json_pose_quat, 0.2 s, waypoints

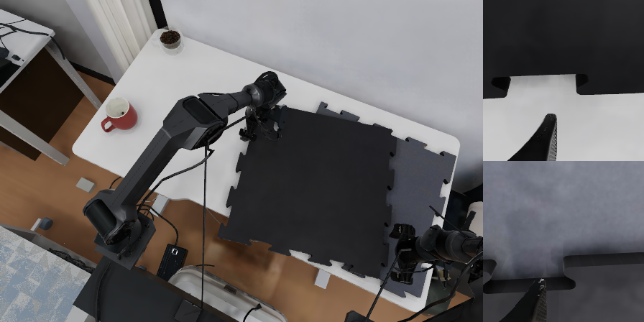R 239 -360 73, -3 0 -100, -98 -18 3, 100. L 445 172 75, -8 25 -96, -98 -17 3, 99. Camera 6 -2 964, 33 15 -93, 41 -91 0
{"right": {"position": [0.239, -0.360, 0.073], "rotation": [0.008, 0.768, -0.641, -0.011], "gripper": 0.100}, "left": {"position": [0.445, 0.172, 0.075], "rotation": [0.072, -0.757, 0.639, 0.111], "gripper": 0.099}}

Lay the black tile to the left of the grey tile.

{"right": {"position": [0.242, -0.356, 0.057], "rotation": [0.007, 0.772, -0.636, -0.009]}, "left": {"position": [0.447, 0.175, 0.055], "rotation": [0.073, -0.762, 0.635, 0.103], "gripper": 0.100}}
